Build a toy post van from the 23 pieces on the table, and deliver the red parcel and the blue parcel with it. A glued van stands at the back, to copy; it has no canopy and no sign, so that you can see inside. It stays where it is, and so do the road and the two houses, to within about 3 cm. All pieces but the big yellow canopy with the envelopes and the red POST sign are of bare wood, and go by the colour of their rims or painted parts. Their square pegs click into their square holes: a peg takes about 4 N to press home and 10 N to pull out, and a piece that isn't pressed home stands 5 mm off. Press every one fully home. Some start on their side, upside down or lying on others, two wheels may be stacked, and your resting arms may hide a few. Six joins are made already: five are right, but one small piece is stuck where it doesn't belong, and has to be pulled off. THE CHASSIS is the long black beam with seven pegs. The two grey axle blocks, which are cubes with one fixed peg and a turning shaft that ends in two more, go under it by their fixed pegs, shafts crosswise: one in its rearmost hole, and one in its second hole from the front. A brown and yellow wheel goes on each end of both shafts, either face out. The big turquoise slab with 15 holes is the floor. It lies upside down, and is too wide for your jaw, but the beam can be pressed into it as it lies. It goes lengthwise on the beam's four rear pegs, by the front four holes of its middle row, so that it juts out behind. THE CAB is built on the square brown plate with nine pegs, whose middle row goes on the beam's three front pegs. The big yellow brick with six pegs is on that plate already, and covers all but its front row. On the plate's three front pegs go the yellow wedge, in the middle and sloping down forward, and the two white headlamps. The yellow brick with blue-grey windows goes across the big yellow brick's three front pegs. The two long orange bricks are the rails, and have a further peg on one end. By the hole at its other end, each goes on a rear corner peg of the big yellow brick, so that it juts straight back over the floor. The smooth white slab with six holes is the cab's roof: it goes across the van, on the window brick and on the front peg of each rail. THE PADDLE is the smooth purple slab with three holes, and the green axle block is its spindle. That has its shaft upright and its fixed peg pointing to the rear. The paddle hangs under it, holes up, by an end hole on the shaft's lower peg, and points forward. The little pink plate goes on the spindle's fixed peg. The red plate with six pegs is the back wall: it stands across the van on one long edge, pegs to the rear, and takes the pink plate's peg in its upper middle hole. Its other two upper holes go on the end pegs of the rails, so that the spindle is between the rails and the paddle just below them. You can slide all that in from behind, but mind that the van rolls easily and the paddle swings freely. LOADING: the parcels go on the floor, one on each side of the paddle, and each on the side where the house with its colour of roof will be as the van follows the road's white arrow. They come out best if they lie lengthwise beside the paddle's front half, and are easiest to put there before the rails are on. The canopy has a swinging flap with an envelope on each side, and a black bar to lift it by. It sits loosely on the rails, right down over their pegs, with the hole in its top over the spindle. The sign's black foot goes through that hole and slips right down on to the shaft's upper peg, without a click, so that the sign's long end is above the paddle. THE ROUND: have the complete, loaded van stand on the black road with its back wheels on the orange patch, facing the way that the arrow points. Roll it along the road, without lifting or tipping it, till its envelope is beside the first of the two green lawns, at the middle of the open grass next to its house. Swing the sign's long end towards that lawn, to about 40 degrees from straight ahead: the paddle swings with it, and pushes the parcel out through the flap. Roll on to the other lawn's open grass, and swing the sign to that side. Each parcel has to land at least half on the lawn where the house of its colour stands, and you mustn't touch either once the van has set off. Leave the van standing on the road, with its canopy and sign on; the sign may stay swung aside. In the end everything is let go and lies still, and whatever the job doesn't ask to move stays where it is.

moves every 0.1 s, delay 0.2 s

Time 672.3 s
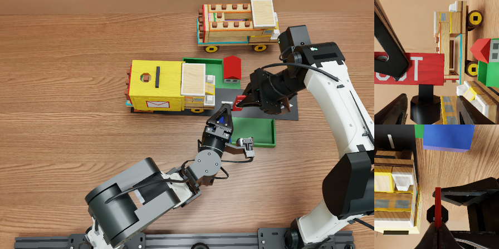C570 R530681328438578497504499400004 L523687328535503594499600498045

L485493468
R497496502504496499496 L472490472501493498500
R495492503508492499496 L460485483502486497500
R492489505512489499496 L453484491502482496500
R489485507515486500497 L451486501502482496500
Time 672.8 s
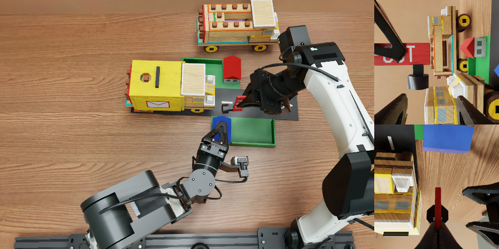C570 R530681328439579497504500400004 L517689317535504594497600497045

R487484506516485500497 L450487508502483497500
R487483506516484500497 L449487513502484497500
R490486505513488500497 L462488511502487497500
R490486505513488500497 L465488513502489497500
R490487505513487500496 L462489515502489497500
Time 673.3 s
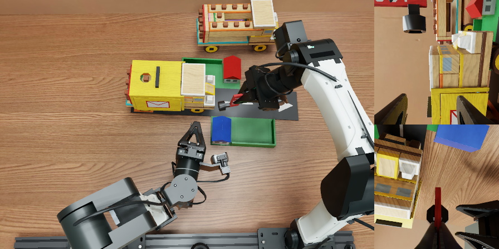C570 R527678330439579499518514403004 L500687318517503598498600497045

R488484507516485500497 L454488518502487497500
R486484507516484500497 L455489517502487498500
R486485507516484499497 L456489516502488498500
R486486507516484499497 L457491515501489499500
R484487508517482499497 L472492510501493499500
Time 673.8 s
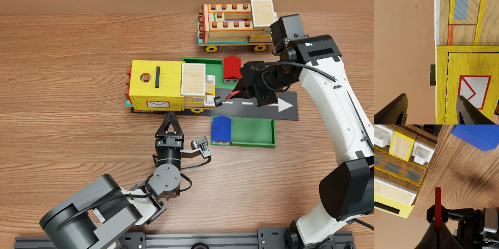C570 R523673331438579503531528409004 L484685325500502600500600498045

R482487509519480499497 L487493504
R480487510520479499497 L496495501
R479490511520478499497 L497495501
R479492513520478499496 L496494501
R478494514521478499497 L496494501
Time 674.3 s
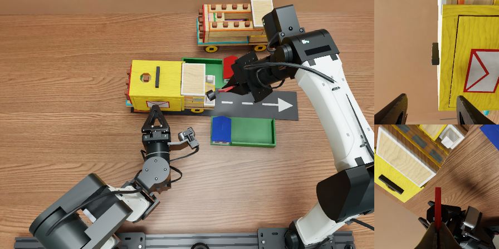C570 R518666333437578507549546426004 L478685327494502600500600498045

R478496515521478499496 L497495501
R478496514521478498497 L499498500
R478496515521478498496
R477497515521478498497
R477498515521477499497
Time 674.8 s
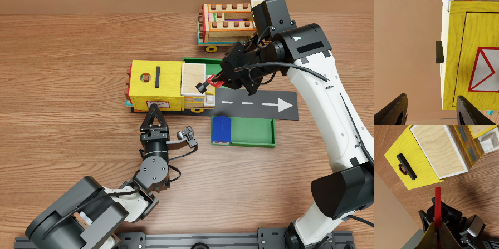C570 R511662336436576511564561453004 L477683327494501600501600499045

R477499514521477499497
R476499514521477499496
R475499513521477499496
R475500513522477499497
R475501513521477499496
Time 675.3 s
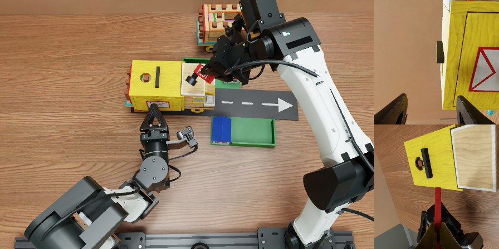C570 R505659341433573513572568485004 L477683327494501600501600499045

R476502512521477499496
R475503512521477499497
R475504511521477500497
R475504511521477500496
R475505510521477500497
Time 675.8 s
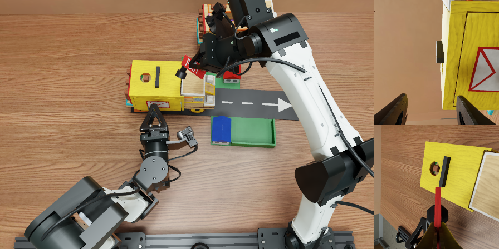C570 R498658344431571515572566520004 L477683327494501600501600499045

R475505509521476500496
R475506508521476500496
R475507508521476500496
R475509508521476501496
R475510507521476501496
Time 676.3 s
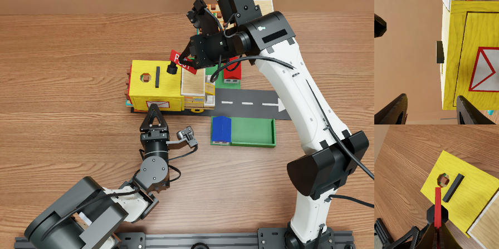C570 R492658348428568515564556552004 L477683327494501600501600499045

R475511506521475501497
R476512505521475500496
R476513505521475501496
R477514505521476501497
R477515504521476501496
